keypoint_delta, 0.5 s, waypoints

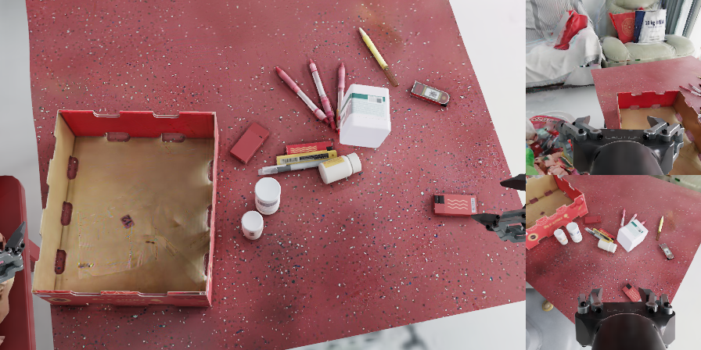R 311 845 288, -38 85 36, 69 0 72, 66. L -353 799 247, 8 57 82, 100 -1 -9, 101. Camera 1035, 0 93 36, 100 0 0

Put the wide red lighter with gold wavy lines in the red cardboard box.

R545581572536513422446512449
